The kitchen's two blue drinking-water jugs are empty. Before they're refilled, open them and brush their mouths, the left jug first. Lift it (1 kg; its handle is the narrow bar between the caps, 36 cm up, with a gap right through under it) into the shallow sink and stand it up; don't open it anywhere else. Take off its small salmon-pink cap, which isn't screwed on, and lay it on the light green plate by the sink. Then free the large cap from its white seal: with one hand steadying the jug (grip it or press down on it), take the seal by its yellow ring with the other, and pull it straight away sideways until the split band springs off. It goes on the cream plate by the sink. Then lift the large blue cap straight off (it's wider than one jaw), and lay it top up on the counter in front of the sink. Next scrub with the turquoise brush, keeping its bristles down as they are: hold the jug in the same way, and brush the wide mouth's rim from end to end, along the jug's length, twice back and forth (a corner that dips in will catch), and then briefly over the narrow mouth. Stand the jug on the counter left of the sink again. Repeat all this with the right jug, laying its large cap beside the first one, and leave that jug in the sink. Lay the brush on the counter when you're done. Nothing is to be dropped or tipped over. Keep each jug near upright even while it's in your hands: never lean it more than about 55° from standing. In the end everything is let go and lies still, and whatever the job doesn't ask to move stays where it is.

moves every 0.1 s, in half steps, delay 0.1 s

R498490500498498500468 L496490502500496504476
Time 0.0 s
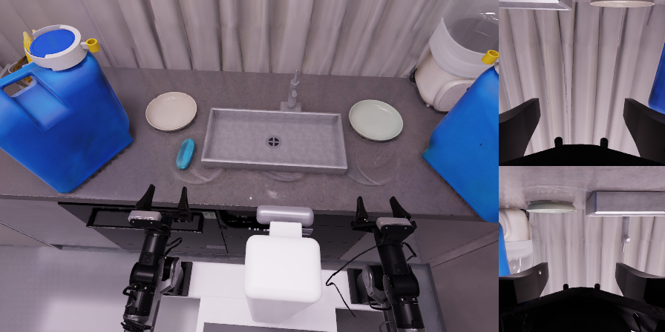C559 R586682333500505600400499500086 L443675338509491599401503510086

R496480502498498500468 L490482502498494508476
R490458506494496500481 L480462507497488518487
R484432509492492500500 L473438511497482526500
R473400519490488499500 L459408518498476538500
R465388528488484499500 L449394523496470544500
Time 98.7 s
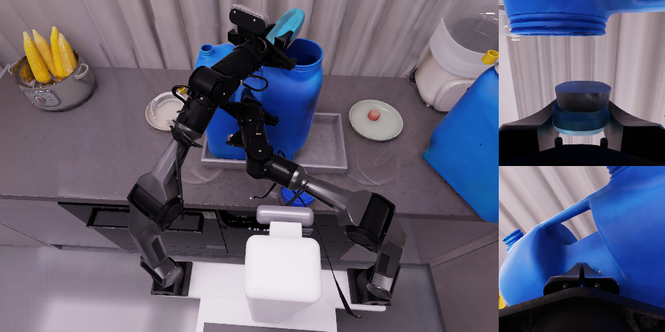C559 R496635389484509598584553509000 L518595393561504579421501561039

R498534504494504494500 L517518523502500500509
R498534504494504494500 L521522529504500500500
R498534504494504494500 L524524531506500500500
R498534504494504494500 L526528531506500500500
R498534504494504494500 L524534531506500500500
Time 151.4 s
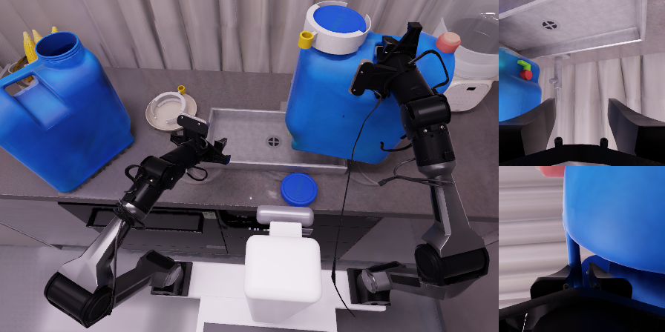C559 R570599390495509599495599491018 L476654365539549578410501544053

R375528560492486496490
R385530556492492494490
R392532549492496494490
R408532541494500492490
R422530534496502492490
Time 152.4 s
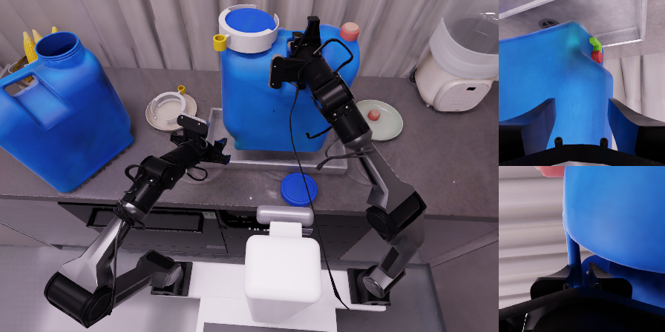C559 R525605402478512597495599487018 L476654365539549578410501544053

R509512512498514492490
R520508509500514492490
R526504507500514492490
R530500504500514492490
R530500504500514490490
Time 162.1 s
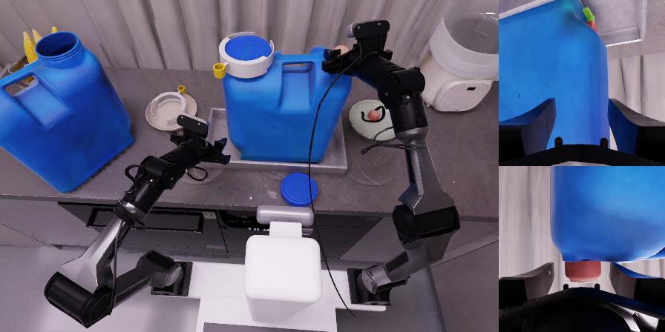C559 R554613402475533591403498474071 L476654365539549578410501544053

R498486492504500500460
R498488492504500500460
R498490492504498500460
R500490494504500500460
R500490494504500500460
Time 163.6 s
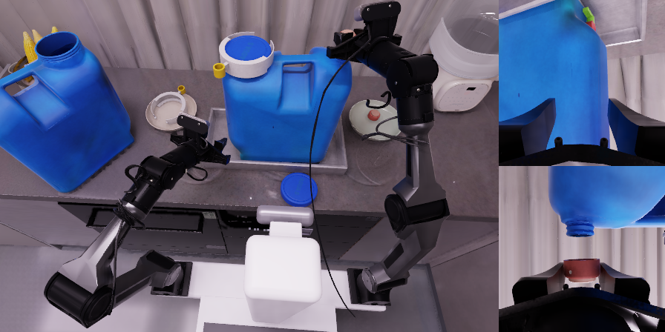C559 R556602401476528593403499475042 L476654365539549578410501544053

R614554536488528495490
R630566538488530495490
R634578541488530497490
R634588543488530497490
R618606544486524499490
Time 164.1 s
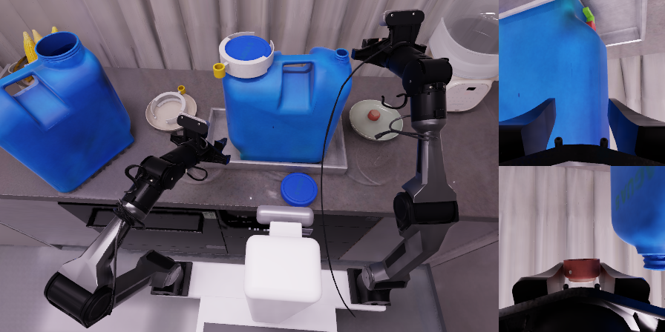C559 R581615409496536593400500495042 L476654365539549578410501544053

R606620547484520499490
R586634546482516501490
R573644548482512503490
R558658547482510505490
R552666545482508507490
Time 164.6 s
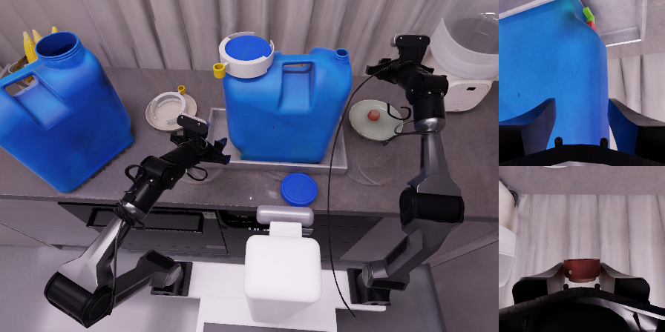C559 R599641418506546589400500507042 L476654365539549578410501544053

R548668538484510507490
R548666532486510505490
R549656522488512503490
R555648513490512502490
R552624503494512502490
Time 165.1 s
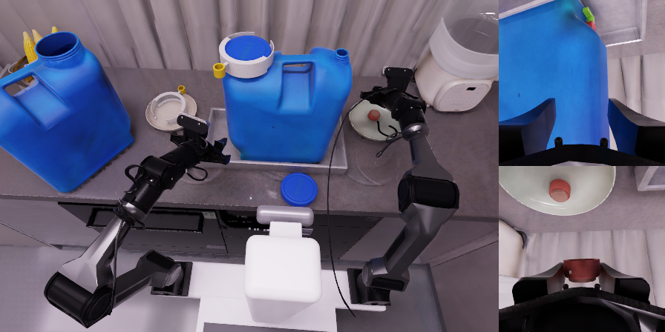C559 R608675424511554583401499514042 L476654365539549578410501544053

R550602500496512500490
R540570496498510500490
R532546494498508500490
R522524493
R514512491
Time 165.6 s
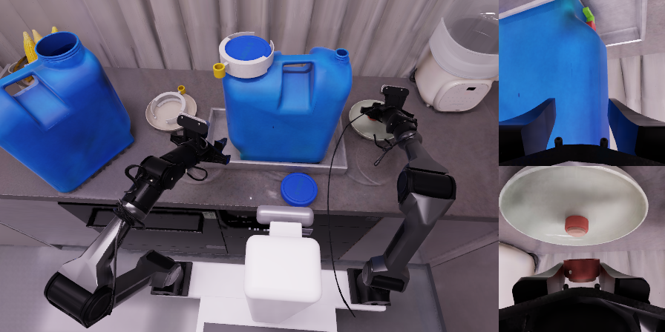C559 R614690425516555582402500519042 L476654365539549578410501544053

R510506492
R508506492
R508506492
R506506492
R506506492
R502504494
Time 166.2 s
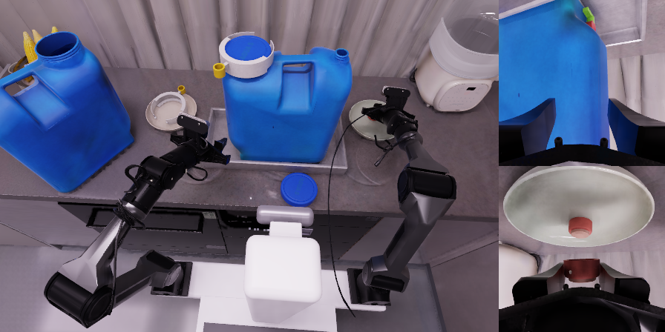C559 R615690424517555582402499520042 L476654365539549578410501544053

R500502496
R498500496
hold
hold
hold
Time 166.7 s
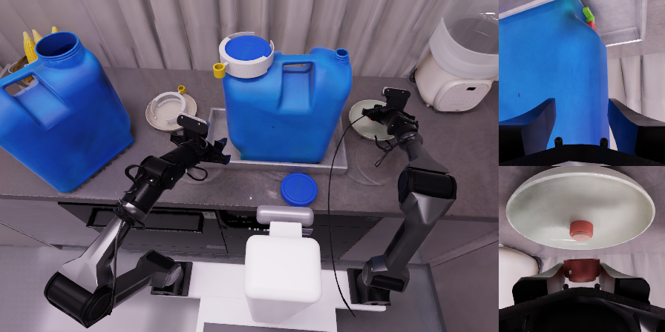C559 R615691424516556581402499520042 L476654365539549578410501544053

R500496500
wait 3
R500504500
R500510500
R502524500502502498490
R506534500
R508546504502504498490
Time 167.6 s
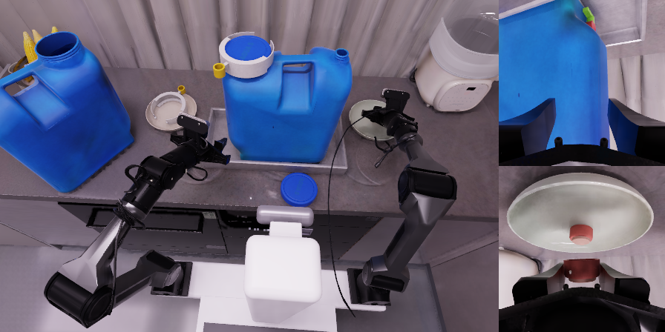C559 R616693423517556581402499521042 L476654365539549578410501544053

R508558506
R504562506500502498490
R502562506
R496550506
R492542508
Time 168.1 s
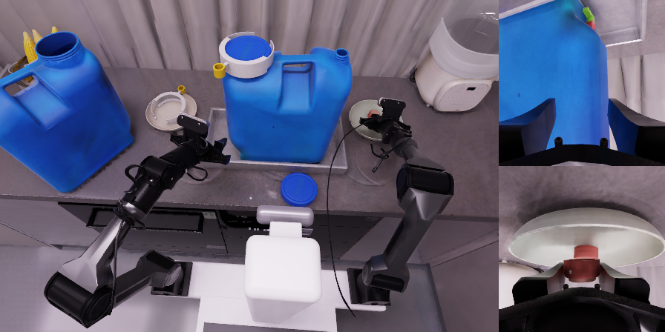C559 R617703423519557580403500523042 L476654365539549578410501544053

R488530509
R484522509
R486516509
R488512509
R492510506
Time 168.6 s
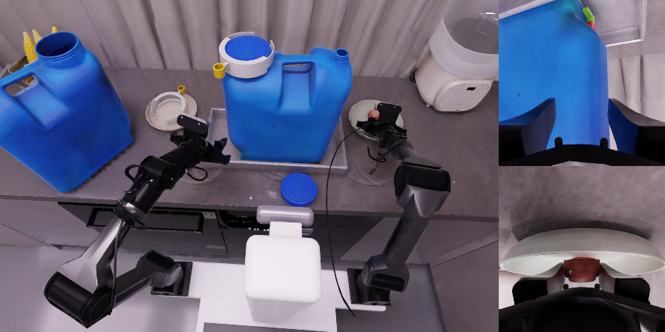C559 R616707423519556580403500523042 L476654365539549578410501544053

R492510506
R494508506502498498519
R494508504502498498519
R494506504502498498516
R496504502
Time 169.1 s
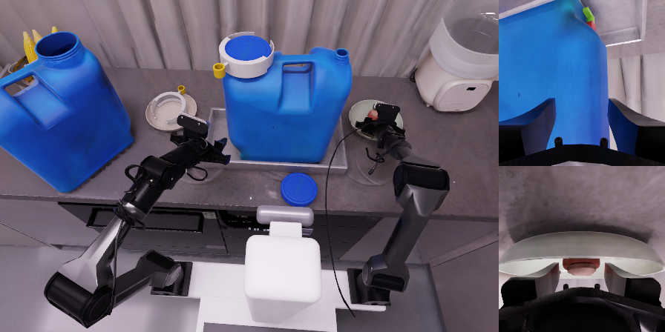C559 R615707424519556581403500523058 L476654365539549578410501544053

hold
hold
hold
R500496498
R502490496
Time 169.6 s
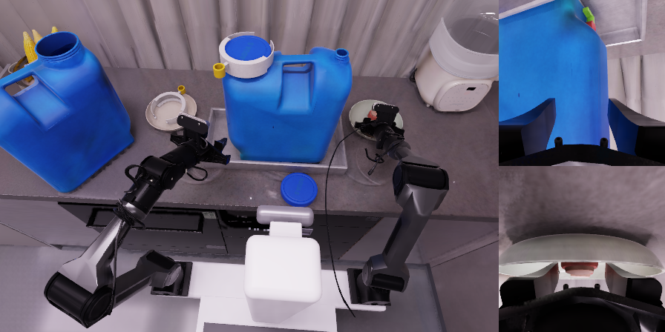C559 R615708424519555581403501522059 L476654365539549578410501544053

R501476490
R501460486
R503440478
R505428472
R502416464498498498500 L500486504502500500500
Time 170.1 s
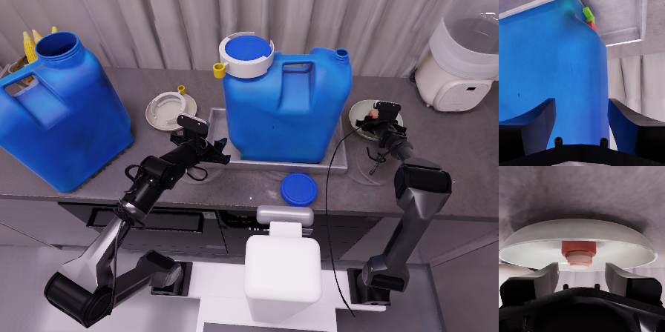C559 R614701422518554582402500522059 L476654365539549578410501544053

R498408456496496494500 L500470506504500498500
R483396449493490488500 L503440512508498496500
R473390443493484480500 L501420514510498496500
R459380434493478472500 L499392516514496493500
R446374429492472462500 L497372518516496493500
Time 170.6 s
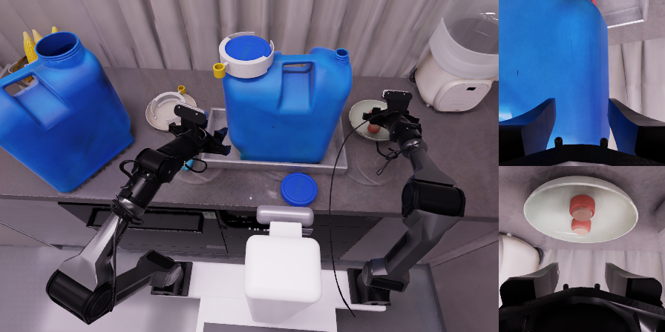C559 R612682414517554582402507516059 L477643367540543581410501544053

R434372421492470456500 L493370516514496493500
R428374419494470450500 L491376514514496493500
R424380416495470448500 L490402508510496496500
R422386414497470448500 L492424506508496496500
R418394414499468448500 L494450504
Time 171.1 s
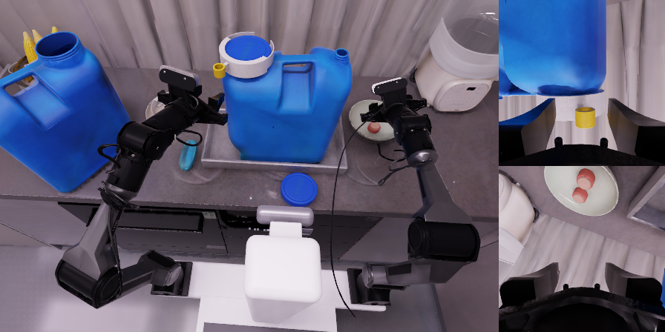C559 R595652396514549586409540492059 L477616371541531586410500543053

R416400414501466446500 L492468504
R412406416505464444500 L492484502
R410410420509464439500 L494494500
R405416435513462437500 L494498500
R401422447515462435500 L494500500
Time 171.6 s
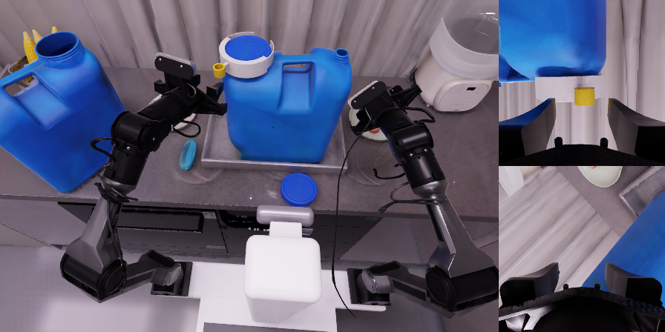C559 R576631379505539592431568475059 L477612371541530586410500543053

R392434467517462433500 L494500500
R383444482519464431500 L494500500
R376462502521468433500 L494500500
R367480519521472435500 L496498500
R375502528517480443500
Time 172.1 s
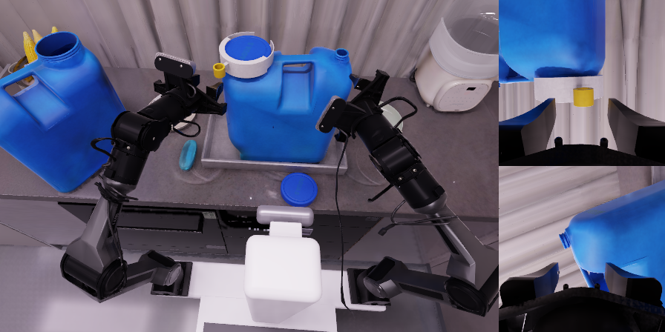C559 R550615369485523596472592474059 L477612372541531586409500542053

R387512532515484449500
R417514530514492461500
R441514527510496469500
R469512524507502478500
R487508521505506484500
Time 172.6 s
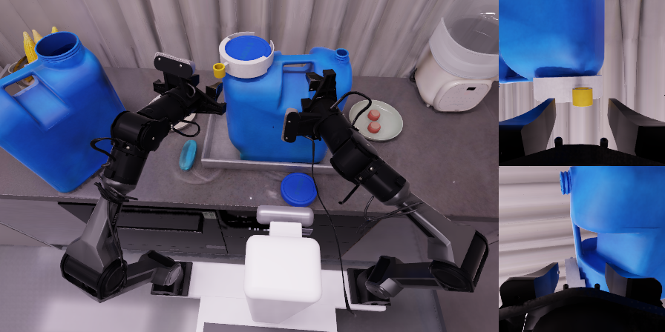C559 R531615371476519595497598480059 L476612372540531586409500542053

R497508520503508488500
R501508518503508488500
R501508518501508490500
R501510518501508490500
R503510516500508492500
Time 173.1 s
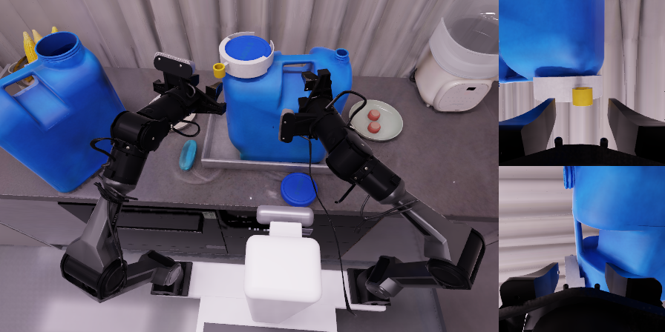C559 R529615372477518596501598482059 L476612372540531586409500542053

R506508510500506494500
R508504504
R508500502
R506500502
hold
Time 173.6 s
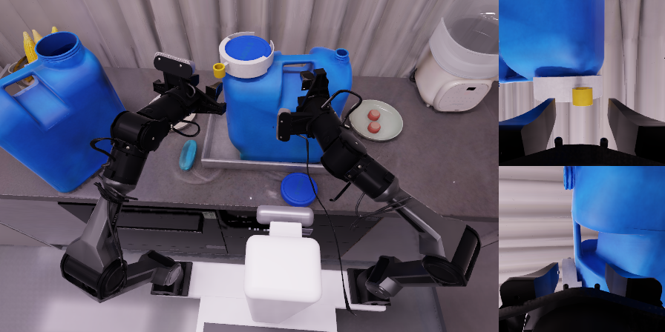C559 R530616374479518596503598482059 L476612372540531586409500542053

hold
hold
R502498504
R502498510
R499500518
R491504524
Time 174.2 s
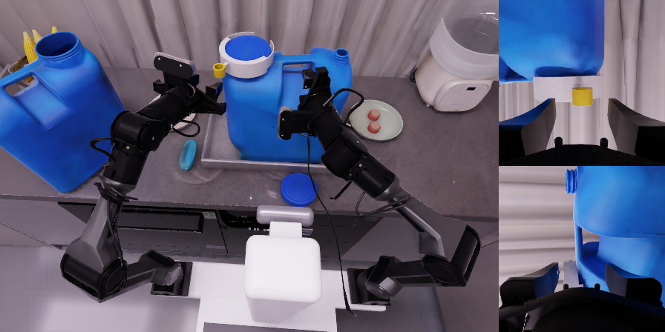C559 R531616375481518597503598483059 L476612372540531586409500542053

R484508535 L500500502
R478506543 L502500504502500500500
R477506553 L504500510
R475506557502496504500 L507500518
R475506561 L511500527
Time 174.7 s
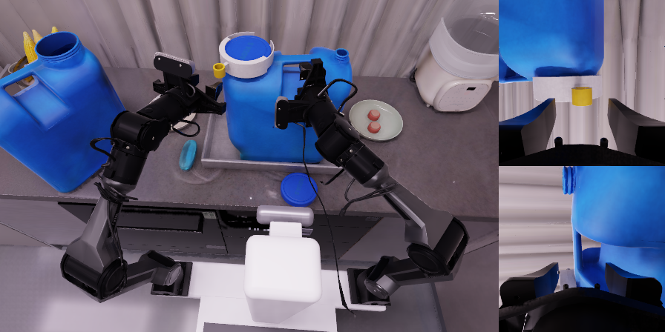C559 R530618385483519597504598481059 L477612372540531586409500542053

R477504561502496504500 L516498533
R479502555502496504500 L518496539
R482500549502494504500 L518494541
R484498537502494506500 L518494539
R487494529502494506500 L516494535
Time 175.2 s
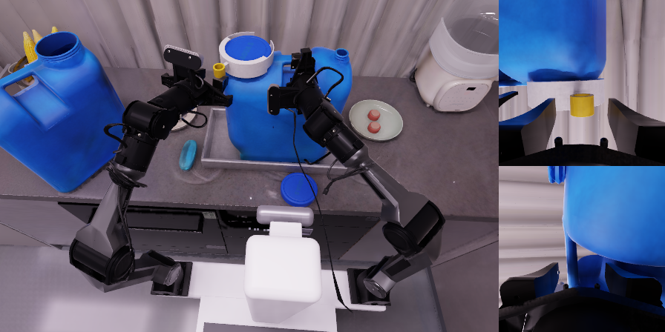C559 R527623398484520597505598481059 L480613380540532586409500542053

R489490517502494506500 L513492529506500498500
R491484510502494506500 L511490523506500498500
R490484502504494506500 L507488518506500498500
R492486500504494506500 L505488512506500498500
R492488496502494506460 L502486504506500498500
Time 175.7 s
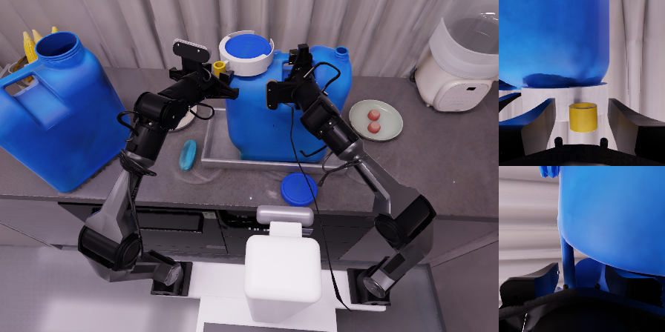C559 R527623401484520597505598480059 L482615385540533586409500542053

R492486496502494506460 L500484500506500498500
R492486496504494506460 L500484498506500498500
R492492496502496506473 L500484498506500498500
R492500494500496502482 L500486498506500498500
R494500494500496500482 L498488498
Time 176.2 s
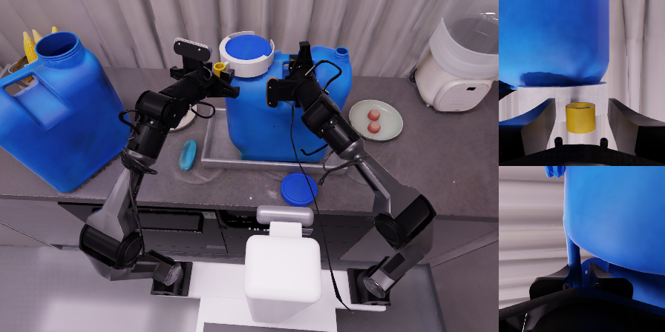C559 R526621402483518597502598482019 L482614386540532586409500542053

R494500494500496500482 L498490498
R494500494 L498494496
R494500494 L498496496
R496500496 L498496496500500500460
L500498496500500500460
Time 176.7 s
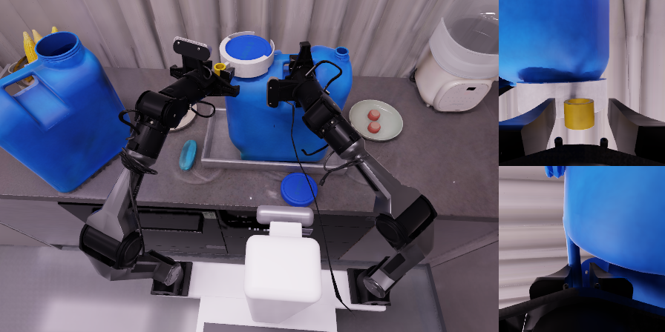C559 R526621402482518597502598482019 L483613386540530587409500542046

L500498496500500500461
L498498496500500500473
L498498498500500500473
L498498498500500500473
L496500494
L494502492
